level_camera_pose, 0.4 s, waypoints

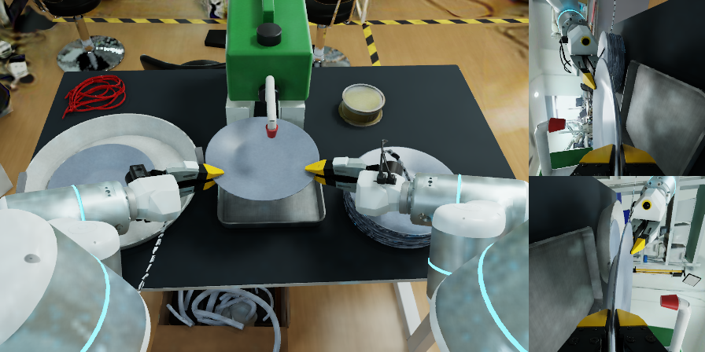R 107 722 601, -92 25 31, -24 -97 7, 3. L -88 720 587, 84 31 44, -27 95 -15, 4. Camera 845, 1 78 63, 100 -1 0
R527681400408525531476403507003 L478680397584531544473595485004

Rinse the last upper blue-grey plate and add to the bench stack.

R529681400408525531476403507000 L480680396584531544473595485000
